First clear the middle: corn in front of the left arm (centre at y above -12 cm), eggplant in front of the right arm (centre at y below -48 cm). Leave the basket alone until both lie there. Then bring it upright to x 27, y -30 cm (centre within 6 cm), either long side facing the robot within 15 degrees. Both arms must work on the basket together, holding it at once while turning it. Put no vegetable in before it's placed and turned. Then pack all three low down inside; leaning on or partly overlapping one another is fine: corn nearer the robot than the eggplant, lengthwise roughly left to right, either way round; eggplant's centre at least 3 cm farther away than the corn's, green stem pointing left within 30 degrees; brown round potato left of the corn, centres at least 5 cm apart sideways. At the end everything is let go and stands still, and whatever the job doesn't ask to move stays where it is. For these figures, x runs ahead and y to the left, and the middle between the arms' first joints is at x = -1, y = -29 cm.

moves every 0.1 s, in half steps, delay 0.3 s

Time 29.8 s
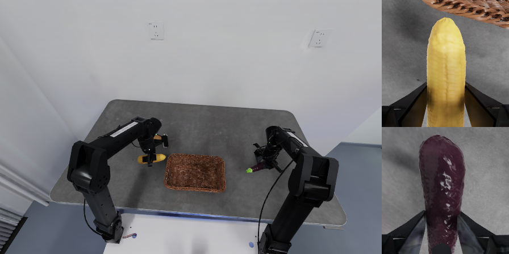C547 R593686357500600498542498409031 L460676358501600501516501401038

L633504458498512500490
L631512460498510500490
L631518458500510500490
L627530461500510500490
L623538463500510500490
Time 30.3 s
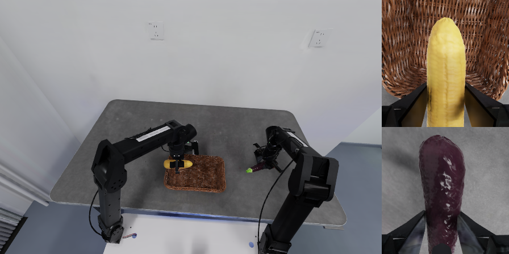C547 R593686357500600498542498409031 L494674349501600500503500400038

L586554474
L549566484500502502490
L520562498
L508556503
L506540503
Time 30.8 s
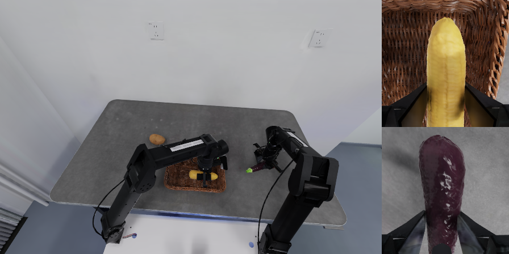C547 R593686357500600498542498409031 L518685341500600499495499400038

L506530503
L504518502502500498518
L502510502500500498518
L502506502500500500515
hold
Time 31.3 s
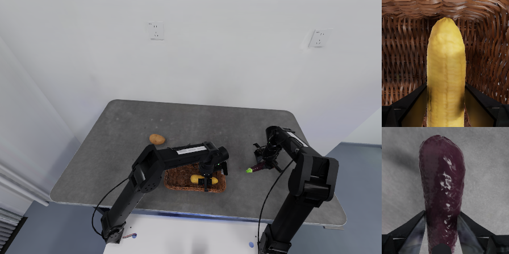C547 R593686357500600498542498409031 L519694341500600499495499400040

hold
hold
hold
hold
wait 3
L500474500
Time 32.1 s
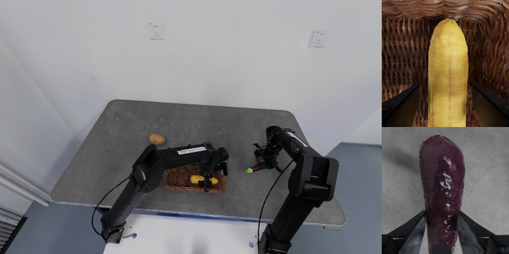C547 R593686357500600498542498409031 L519694341500600499495499400055

L500450500
R474492498500504500490 L483430512502502500500
R450484498500508500490 L468422523502504500500
R405476496500516500490 L435434556504508502510
R379470495500524500490 L409452580506512501510
R363466496500528500490 L394468596506514501514
R365468494498534500490 L394476596508518501510
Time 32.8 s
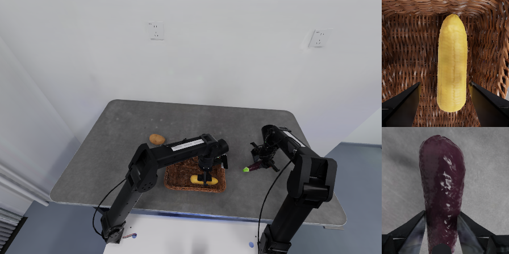C547 R584684357501600499539498408031 L515680346502600501494501400059

R365474492496536500490 L398480591508520501514
R365480490496538500490 L400482593510520499509
R363488490496538500490 L400484595510520499511
R363494490496536500490 L400484595510520501507
R369518489496534500490 L400486597510520501500
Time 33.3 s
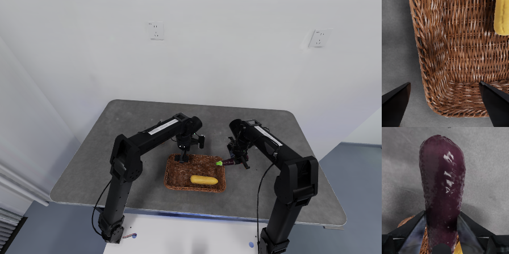C547 R550675357500600500519500402031 L490674370502600507485507401081

R377538489496532500490 L400492595508520501500
R421566491496526498490 L402494591506520501500
R457584496498520500490 L405494587504518500500
R488578499498512500490 L427496565502514500500
R494564503498506502490 L448498543500512500500
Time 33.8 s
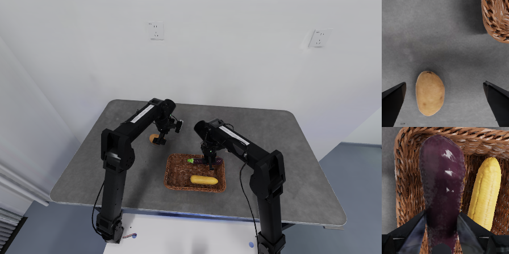C547 R520681355501600499498499400031 L465671395503599515473516405087

R496544500 L479500516498510500500
R498534498 L494502501496504500500
R500522496498502500518 L501502494
R500514496498502500518 L501502494
R500508496498502500514 L501502494
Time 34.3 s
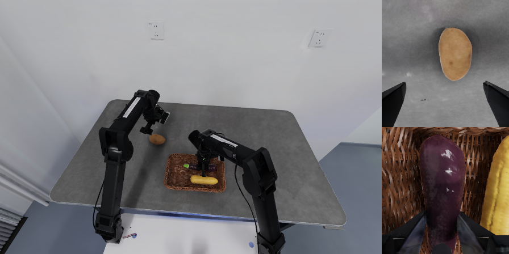C547 R519693356500600499493499400031 L453670406504598517467517407087

R499508494 L502502496
R499508494 L502500496
R499508494
R499506494
R500504496
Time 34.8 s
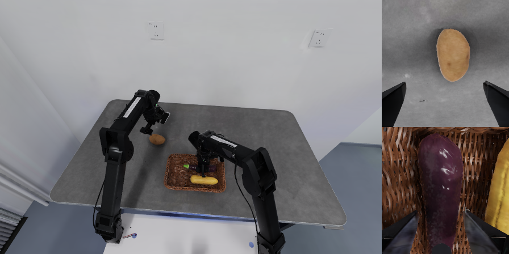C547 R519694356500600500493500400048 L453670406504599516467516407087

hold
hold
hold
hold
R500470500 L502532500494494499500
